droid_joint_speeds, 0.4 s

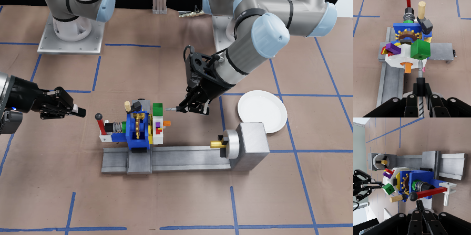R joints 72 -79 105 -91 -42 -33, 533 -197 217, -4 79 -61, 5 -61 -79, 0. L joints -93 -97 -111 -59 61 83, 495 79 193, 2 -49 -87, -100 -4 0, 14. Camera 869 17 792, -49 6 -87, 2 100 5

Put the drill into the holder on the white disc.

[-0.02, 0.01, 0.03, -0.02, 0.04, 0.01, 1.00, 0.00, 0.00, 0.00, 0.00, 0.00, 0.00, 1.00]
